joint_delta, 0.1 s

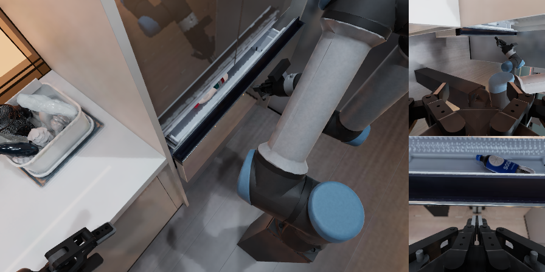R joints -261 -46 137 -190 -46 -77, 368 -610 218, 71 0 -71, 1 -100 0, 1. L joints -203 -115 137 -134 -136 -30, 301 74 580, -4 -76 -65, -3 -65 76, 85. Camera 146 -20 1057, 28 -33 -90, -78 -62 -2

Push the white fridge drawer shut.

R566521453466487588499 L500500500500500500501
